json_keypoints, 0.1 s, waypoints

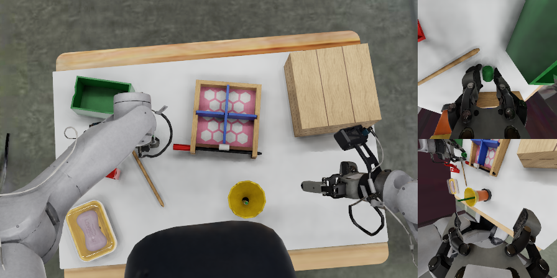R 279 -253 190, 26 63 -73, 22 -77 -60, 120. L 438 124 15, 5 -1 -100, 100 -2 5, 24. Camera 186 -9 1345, 17 -1 -99, -8 -100 0
{"right": {"points": [247.2, -329.4, 277.1, 263.8, -199.4, 231.5, 294.1, -307.3, 148.4]}, "left": {"points": [431.8, 125.2, 134.8, 460.0, 123.6, 16.1, 415.8, 124.4, 13.8]}}

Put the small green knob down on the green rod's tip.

{"right": {"points": [247.9, -329.5, 277.3, 263.7, -199.0, 231.9, 294.5, -307.6, 148.1]}, "left": {"points": [429.6, 125.6, 167.9, 452.8, 124.9, 49.1, 422.5, 125.5, 47.1]}}
